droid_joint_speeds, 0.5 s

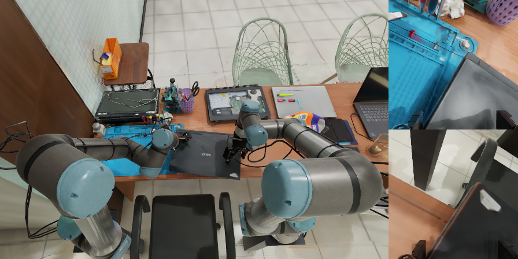R joints 91 -93 133 -111 -82 -28, 283 -228 66, -33 13 -94, -42 87 27, 88. L joints -121 -104 -133 -7 95 -234, 389 38 65, 41 -15 -90, 34 -89 30, 88. Camera -165 -41 1070, 53 0 -85, -3 -100 -2

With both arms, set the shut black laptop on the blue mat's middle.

[0.14, 0.09, -0.09, -0.01, 0.02, 0.06, 0.00, 0.09, 0.08, -0.10, 0.01, -0.01, 0.01, 0.00]
